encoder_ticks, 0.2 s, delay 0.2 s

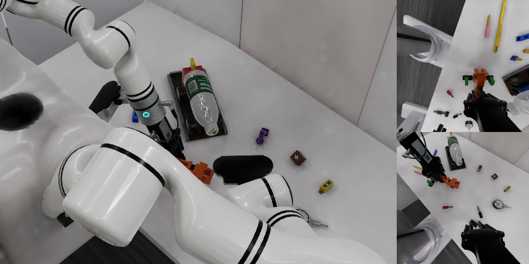R joints 20 66 -144 -116 -133 -47 197, 256 -207 70, 24 25 -94, 72 -69 0, 25. L joints -52 -95 144 93 126 59 -12, 302 22 65, 15 -32 -94, 91 42 0, 19. Camera -194 -531 1012, 47 46 -75, 70 -71 0
2274,2802,411,725,531,1512,4295,25,1457,963,3688,3109,3477,2722,1911,19

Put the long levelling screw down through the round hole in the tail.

2274,2802,411,725,531,1512,4295,25,1349,785,3639,2955,3587,2793,1675,0
